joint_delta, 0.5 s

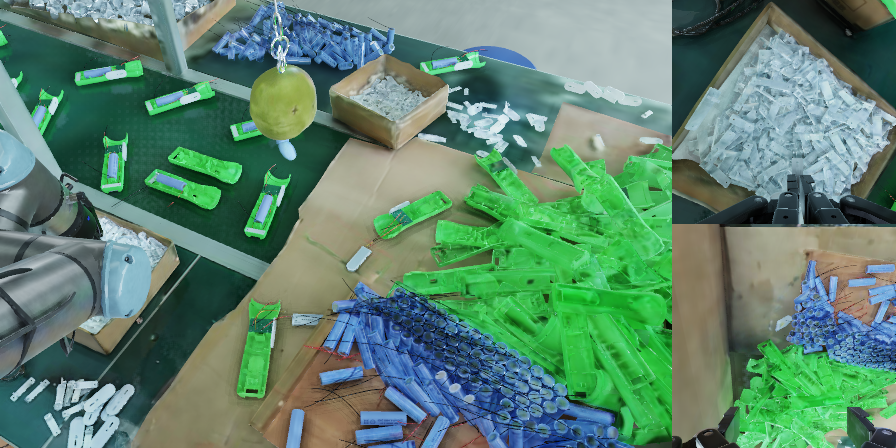R joints 46 -128 110 -94 -71 -42, 369 -288 417, 48 -2 -88, -2 100 -3, 87. L joints 109 -87 126 -145 -87 72, 423 532 107, 25 13 -96, 75 60 28, 6. Camera 160 -10 773, 57 28 -77, 45 -89 0

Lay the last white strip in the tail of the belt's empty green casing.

R500500500500500500501 L503590360575497420494
